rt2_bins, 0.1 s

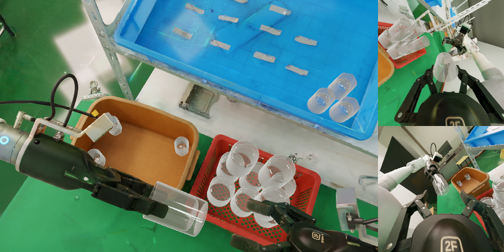R 331 -62 338, 2 98 -18, 74 -14 -66, 95. L 312 66 324, 3 -97 -25, -39 -24 89, 66. Camera 248 -7 886, 36 13 -92, 35 -94 0

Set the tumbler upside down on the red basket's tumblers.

0 124 128 130 133 131 128 0 125 124 131 119 127 127 189
